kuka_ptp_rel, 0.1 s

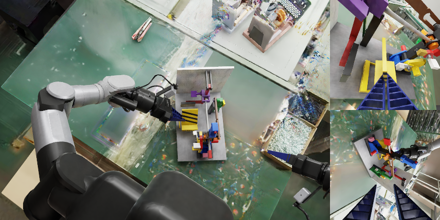R joints -54 -82 49 -82 38 -73 -105, 385 -211 288, -5 77 -64, -28 60 75, 36. L joints -42 59 -70 -75 -12 -39 -7, 384 102 87, 26 -88 -41, -68 -46 57, 6. Camera 118 25 1130, 24 15 -96, 53 -85 0

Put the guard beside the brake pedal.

R: GRIP(37.1)
L: PTP_REL {A1 -0.07, A2 -1.20, A3 -0.07, A4 2.44, A5 0.15, A6 -1.60, A7 0.00}
L: GRIP(0.0)
